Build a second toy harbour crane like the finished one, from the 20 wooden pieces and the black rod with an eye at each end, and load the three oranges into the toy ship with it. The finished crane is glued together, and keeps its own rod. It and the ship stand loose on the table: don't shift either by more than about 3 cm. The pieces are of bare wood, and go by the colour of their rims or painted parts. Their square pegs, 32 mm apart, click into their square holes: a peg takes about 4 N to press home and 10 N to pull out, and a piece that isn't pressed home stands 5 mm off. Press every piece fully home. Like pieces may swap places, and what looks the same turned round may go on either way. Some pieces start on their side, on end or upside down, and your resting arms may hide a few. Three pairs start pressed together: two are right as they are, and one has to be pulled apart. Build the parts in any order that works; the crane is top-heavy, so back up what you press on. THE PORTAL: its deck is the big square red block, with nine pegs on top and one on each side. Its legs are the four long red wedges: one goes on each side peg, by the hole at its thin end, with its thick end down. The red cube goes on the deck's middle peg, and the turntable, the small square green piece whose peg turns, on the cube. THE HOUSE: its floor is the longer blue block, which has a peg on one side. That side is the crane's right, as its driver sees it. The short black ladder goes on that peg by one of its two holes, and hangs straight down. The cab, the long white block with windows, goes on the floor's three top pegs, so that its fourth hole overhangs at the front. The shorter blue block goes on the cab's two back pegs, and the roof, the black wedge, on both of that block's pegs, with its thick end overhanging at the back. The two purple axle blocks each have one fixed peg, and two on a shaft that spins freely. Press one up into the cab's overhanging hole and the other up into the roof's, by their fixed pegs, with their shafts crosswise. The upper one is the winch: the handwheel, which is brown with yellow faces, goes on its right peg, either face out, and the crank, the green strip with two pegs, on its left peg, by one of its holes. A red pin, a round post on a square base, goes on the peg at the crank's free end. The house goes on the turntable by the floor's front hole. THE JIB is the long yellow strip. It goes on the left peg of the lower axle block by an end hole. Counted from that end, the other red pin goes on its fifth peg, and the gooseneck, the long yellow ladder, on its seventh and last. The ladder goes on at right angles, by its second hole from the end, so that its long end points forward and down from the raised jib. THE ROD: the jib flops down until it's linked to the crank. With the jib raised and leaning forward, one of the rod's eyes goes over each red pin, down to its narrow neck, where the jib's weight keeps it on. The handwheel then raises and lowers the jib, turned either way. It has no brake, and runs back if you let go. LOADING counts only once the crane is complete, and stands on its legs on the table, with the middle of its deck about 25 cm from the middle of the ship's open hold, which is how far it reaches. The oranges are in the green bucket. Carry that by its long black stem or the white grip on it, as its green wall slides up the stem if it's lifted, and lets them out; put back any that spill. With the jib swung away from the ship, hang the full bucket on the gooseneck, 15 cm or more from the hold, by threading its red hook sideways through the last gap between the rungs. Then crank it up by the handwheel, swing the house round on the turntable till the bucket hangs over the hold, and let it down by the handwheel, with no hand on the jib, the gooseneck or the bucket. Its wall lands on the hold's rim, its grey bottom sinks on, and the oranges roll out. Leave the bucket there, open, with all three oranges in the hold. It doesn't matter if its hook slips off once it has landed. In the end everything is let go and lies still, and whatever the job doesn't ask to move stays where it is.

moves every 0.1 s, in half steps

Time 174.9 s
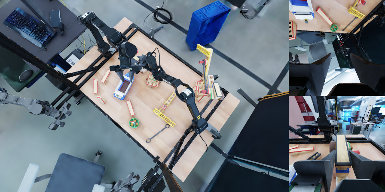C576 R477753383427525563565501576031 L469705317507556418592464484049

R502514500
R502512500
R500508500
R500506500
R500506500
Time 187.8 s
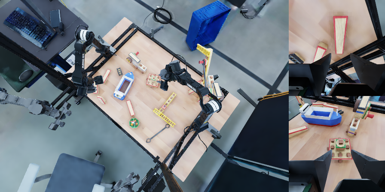C576 R519761344431570519527500596049 L396769340496596526401501484049

R473526506 L500538512
R465534510 L500550514
R465534510 L500550514
R471528511 L500542510
R481520507 L499528506
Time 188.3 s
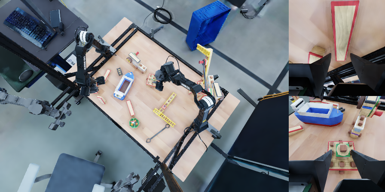C576 R512768346431570519527500596049 L396779343496597525401501484049

R488514504 L499518506
R494506503 L498508502
hold
hold
hold
hold
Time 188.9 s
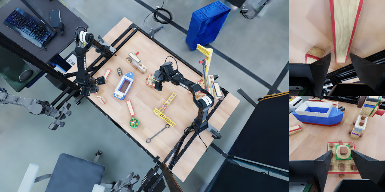C576 R511769347432570519527500596049 L396781344497597525401501484049

R500500500500500500460 L500500500502500500460
R502500502500500500460 L500500500500500500460
R500500500500500500463 L500500500500500500463
R500500500500500500470 L500500500500500500470
R500500500500500500470 L500500500500500500470
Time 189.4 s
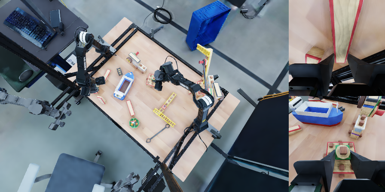C576 R511769347432570520527500596031 L396781344497597526401501484031

R500500500500500500470 L500500500500500500470
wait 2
R500496500 L500498500
R500494500 L500494500
R498476500498502502490 L504476497
R498462498494504503490 L507460495498500498490
R490448489479512507490 L532440487493506495490
R483446481463518510490 L553428479489510492490
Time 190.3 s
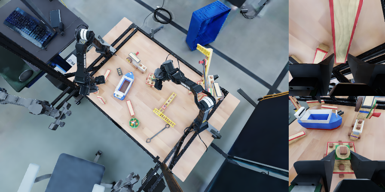C576 R510762345431570517533510594031 L400772342499597523401502485031

R475450472447528513490 L583420476485514484490
R472454466437534512490 L600418478485516480490
R472456462431536511490 L609416484486518478490
R474454462431536509490 L610414492488520476490
R476452461430536505490 L611416498491520471490
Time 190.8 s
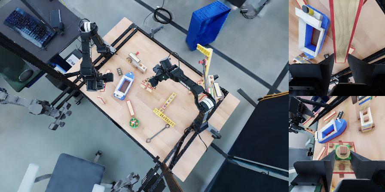C576 R503751337427568500554558560031 L425751338519598511402519499031

R477450459432536503490 L611416500495522468490
R479450459431534501490 L614420492500528464490
R479450459429534499490 L615424483502532461490
R481448458433532497490 L616434463509536454490
R485452460434530494490 L613438449514538451490
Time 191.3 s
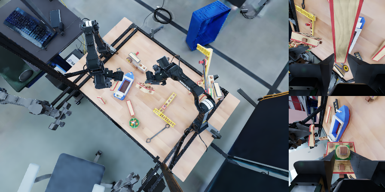C576 R498739327425564483565576499031 L454733332551586503417549525031

R489462471453522496490 L606446438520536450490
R493472481469514497490 L601450437525532451490
R496486490486506498490 L573462452520522462490
R497494496494502499490 L547474468516514473490
R498496498 L522488486508506489490
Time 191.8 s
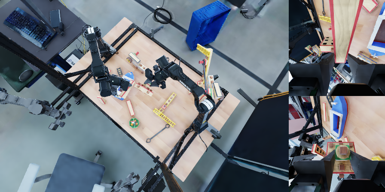C576 R497735324425562477566572478031 L473724320576565501443565550031

L507496495
hold
hold
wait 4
L508498497
L513498494498502498490
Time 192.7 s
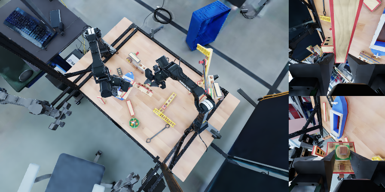C576 R497735323425562477566572478031 L475723320576565501444565551031

L522498488
L528498483
L524500486
L519504491
L511506494
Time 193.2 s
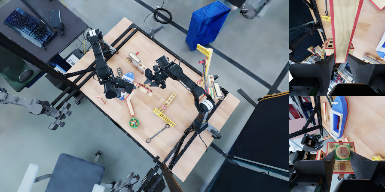C576 R497735323425562477566572478031 L480724317576564500444566551031

L510506496
L508508497
L508508497
L506506497
L504506499
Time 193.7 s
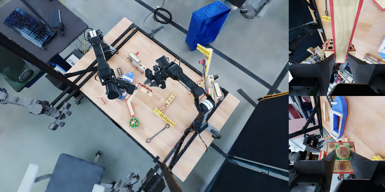C576 R497735323425562477566572478031 L482725316576565500444566551031

L502504500
hold
hold
hold
L500502500500502498490
L502504500
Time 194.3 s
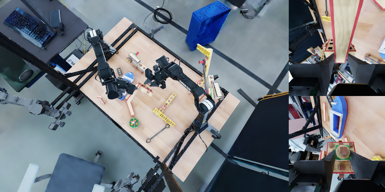C576 R497735323425562477566572478031 L482726316577564499445566551031

L504508499
L506510499500498498490
L506512499
L508512497
L506510499
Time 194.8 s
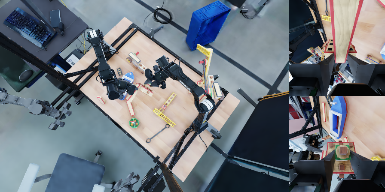C576 R498736323425562477566571478031 L483727316578563500446567551031

L504508499
L504506499
R498496500 L502504500
R498494500
R498494500
R498494502
R498494502 L502504502
R498496502 L502504502
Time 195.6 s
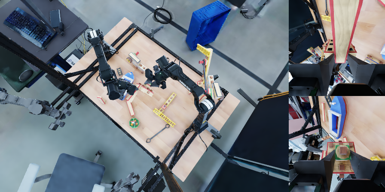C576 R498736323426563477567571478031 L483728316578563500446567551031

R498494500 L502504500
R498496500
R498496500 L500500500
R498496500 L498496500
R498496500 L496490503500500502490
R498496500 L492484503
R498496500 L492484503500502502490
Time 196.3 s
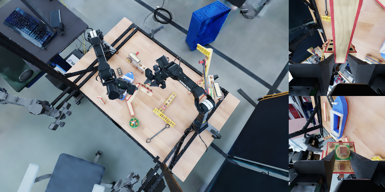C576 R497734324424561477565573479031 L482726316577564500445566551031

L494490503
R502504500 L496494501
R502504500 L498496500
hold
R500504500
R502504500
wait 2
L500500500500500500519
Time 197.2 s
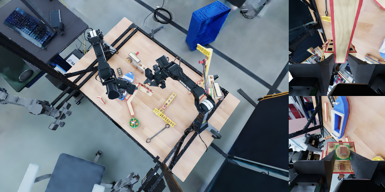C576 R497734324424561478565573479031 L482725316576565500445566551032

L500504500500500500519
L500502498500500498517
L500504498
L486494500
L474482500
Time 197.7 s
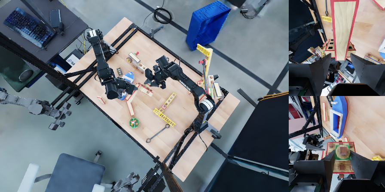C576 R497735323425562477566572478031 L480724316577564500445566552049

L455480507497500507500
L441484514496500511500
L428520532496502523500
L423552547495502531500
L419576564494500539500
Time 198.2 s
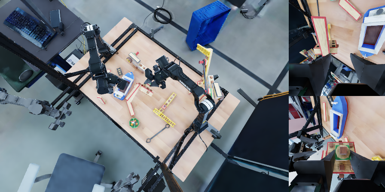C576 R497735323425562477566572478031 L464728324565576497435557550049

L416584570495498541500
L417586576495496541500
L417584578497496541500
L418582580498494539500
L418580582498494539500
